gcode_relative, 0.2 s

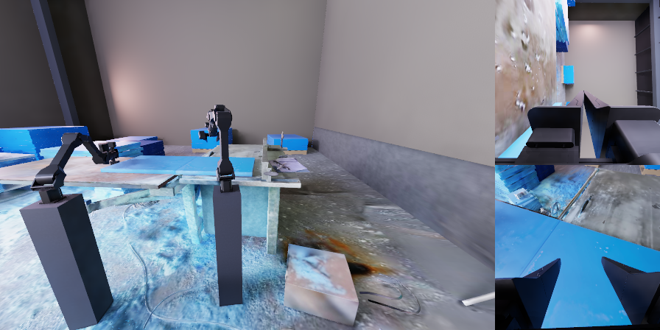R 439 -313 199, 70 15 -70, 20 -98 0, 65. L 657 457 96, 99 12 3, -2 -2 100, 0. Camera -842 -387 378, 95 -14 -28, -15 -99 0

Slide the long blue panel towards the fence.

T1 G91 G1 X0.0 Y0.0 Z0.0 A0.0 B0.0 C0.0 S64.6
T2 G91 G1 X0.7 Y-2.7 Z0.3 A0.0 B-0.1 C-0.3 S0.0
